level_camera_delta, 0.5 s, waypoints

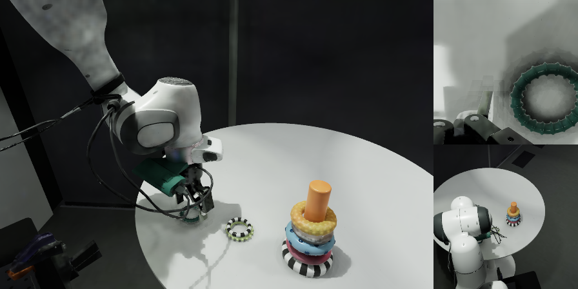R -79 484 523, 0 100 0, -71 0 71, 88. Camera 500, -1 48 88, 100 3 0

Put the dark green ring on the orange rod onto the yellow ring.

R500505501500500500455
